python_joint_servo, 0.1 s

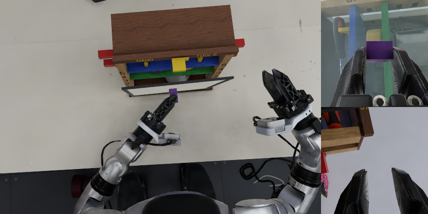R joints -10 -40 -35 -13 -14 -43 25, 282 -211 280, 78 54 31, -25 -18 95, 30. L joints -13 26 -26 -30 75 -5 -9, 276 -15 144, 71 -69 11, 16 2 -99, 26. Camera 138 26 831, 17 -1 -99, -8 -100 0
right.servo_j([-0.167, -0.706, -0.614, -0.231, -0.253, -0.750, 0.439])
right.gripper.move(0.030)
left.servo_j([-0.221, 0.448, -0.460, -0.515, 1.313, -0.093, -0.160])
left.gripper.move(0.026)

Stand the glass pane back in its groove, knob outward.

right.gripper.move(0.029)
left.servo_j([-0.228, 0.449, -0.464, -0.515, 1.306, -0.096, -0.146])
left.gripper.move(0.000)
